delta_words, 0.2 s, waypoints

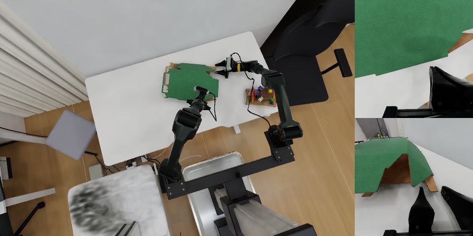R 272 1229 602, -91 40 11, 12 2 99, 45. L 134 1168 326, 7 97 22, 94 0 -34, 0. Camera 1255, 0 98 21, 100 0 0

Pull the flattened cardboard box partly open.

R left 6 down 5 away 6 cw 1 tipright 1 open 1 L left 1 down 5 away 7 tipaway 1
